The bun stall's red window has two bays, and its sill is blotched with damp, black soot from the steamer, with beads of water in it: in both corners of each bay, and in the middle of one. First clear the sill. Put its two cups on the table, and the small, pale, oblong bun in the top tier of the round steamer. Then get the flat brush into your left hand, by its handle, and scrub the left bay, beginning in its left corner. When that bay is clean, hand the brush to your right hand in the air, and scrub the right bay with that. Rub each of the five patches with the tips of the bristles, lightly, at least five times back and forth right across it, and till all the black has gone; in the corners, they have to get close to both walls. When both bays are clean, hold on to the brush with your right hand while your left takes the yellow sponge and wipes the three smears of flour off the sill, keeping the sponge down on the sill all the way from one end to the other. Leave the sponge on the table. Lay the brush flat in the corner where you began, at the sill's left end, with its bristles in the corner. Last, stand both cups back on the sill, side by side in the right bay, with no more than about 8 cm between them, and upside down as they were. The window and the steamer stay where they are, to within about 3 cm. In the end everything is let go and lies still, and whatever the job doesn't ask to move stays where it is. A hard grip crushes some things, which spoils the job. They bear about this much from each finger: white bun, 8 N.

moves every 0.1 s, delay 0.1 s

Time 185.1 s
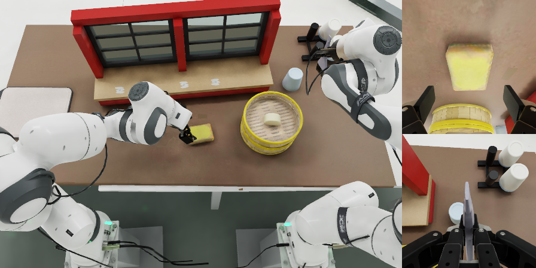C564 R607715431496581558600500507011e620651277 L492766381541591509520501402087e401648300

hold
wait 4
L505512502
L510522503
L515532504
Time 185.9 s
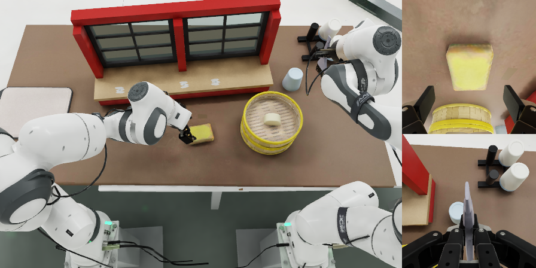C564 R607716431496581558600500507011e620651277 L492766381542590509520501402087e401648300

L519540506
L520542507
L520539509
L519528510
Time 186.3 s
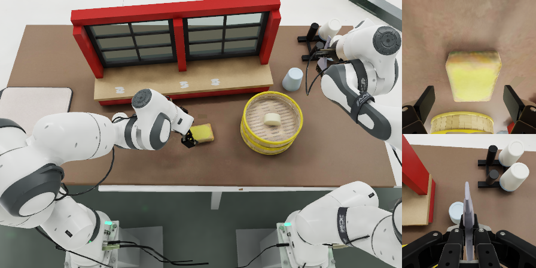C564 R607716431496581558600500507011e620651277 L494774380542590510520501402087e406649304

L516518510
L514510509
L512507508
L511506507
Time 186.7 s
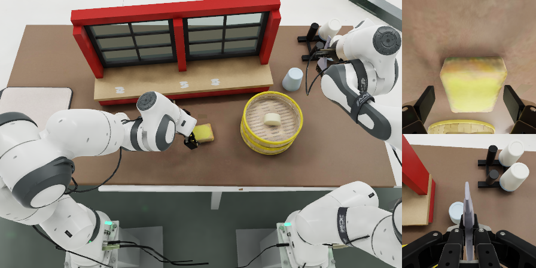C564 R607716431496581558600500507011e620651277 L496778381541591509520501402087e409650308

L510506506
L509507505499501500460
L507506504499501500460
L505505503499500500460
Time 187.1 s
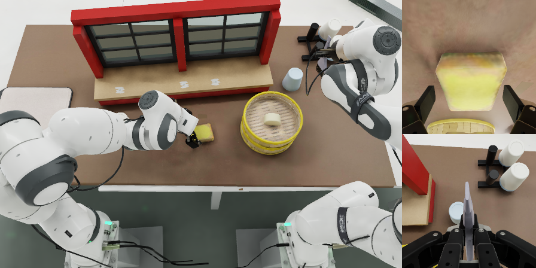C564 R607716431496581558600500507011e620651277 L497779382541591509520501402078e411650310

L502502501500500500460
L500501500500500500460
L498500498500500500460
L497482499500500500460
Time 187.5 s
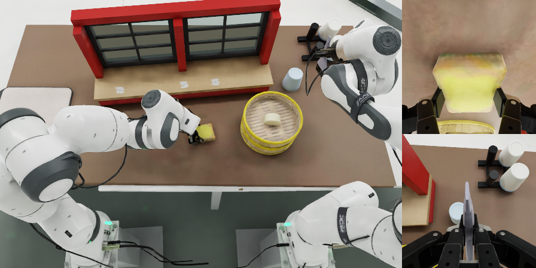C564 R607716431496581558600500507011e620651277 L499780383542591508520500402063e412651311

L496465499
L479454504500496501490
L459448508499492501490
L433449514499487501490
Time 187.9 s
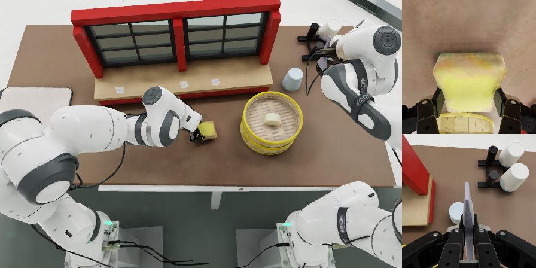C564 R607715431496581558600500507011e620651277 L500774385542590509520501402063e410650309

L415455515499484501490
L405461513499482502490
L404465509499482502490
L406466508499482502490
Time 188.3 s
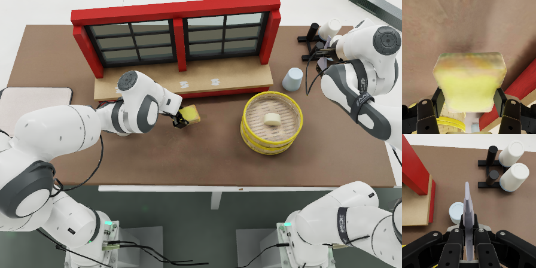C564 R607716431496581558600500507011e620651277 L480762395541590515534500406063e399648300

L409466507499482502490
L410467508499482502490
L411468508499481502490
L411468508499481502490
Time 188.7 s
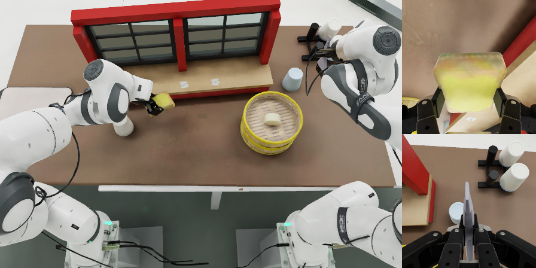C564 R607716431496581558600500507011e620651277 L456753403538590522550500413063e391648290

L412469507499481502490
L413469507499481502490
L415468509499481502490
L418473510498482502490
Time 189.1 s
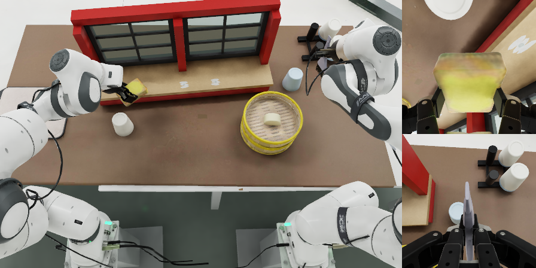C564 R607716431496581558600500507011e620651277 L431745411533590529565500424063e388649283

L421478510498482501490
L433505508498485501490
L444530505498487502490
L461549505497491503490
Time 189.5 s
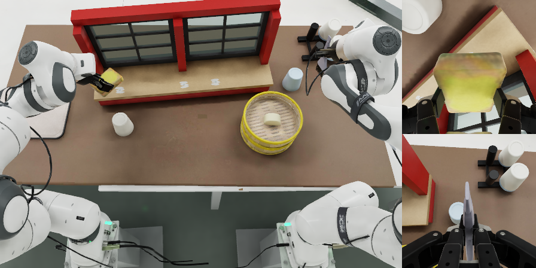C564 R607716431496581558600500507011e620651277 L410741417529589534576500435063e388649282

L473559507498494503490
L484553506498497502490
L493543504
L497530501
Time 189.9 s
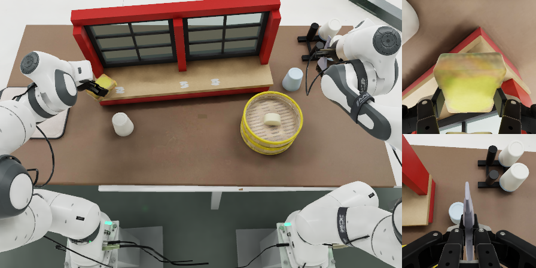C564 R607716431496581558600500507011e620651277 L402756420525590535580500440063e389648291

L499521498
L499511496
L499505494
L498504493
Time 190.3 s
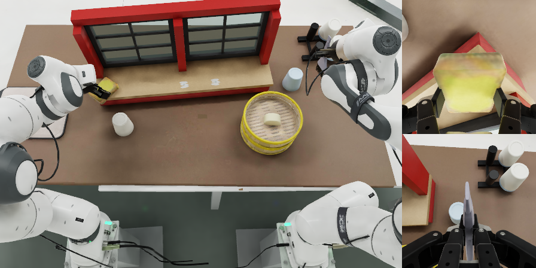C564 R607716431496581558600500507011e620651277 L402762422525591534580501441063e389648297

L498504493
L498504493
L498504493
L498504493
L499504493
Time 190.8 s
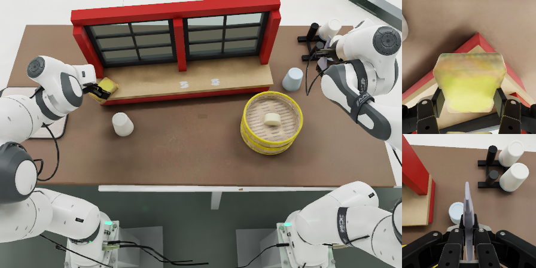C564 R607716431496581558600500507011e620651277 L401762422525590535580500441063e389648297

L499503493
L499503493
L499507493
L499511493
L514512495499503500490
L529512496499505501490
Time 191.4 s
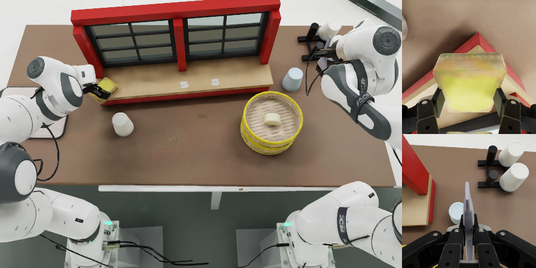C564 R607716431496581558600500507011e620651277 L402762422525590535580501441063e389648297

L545512498498508501490
L558512499497510501490
L563513501497510500490
L563513504497510500490
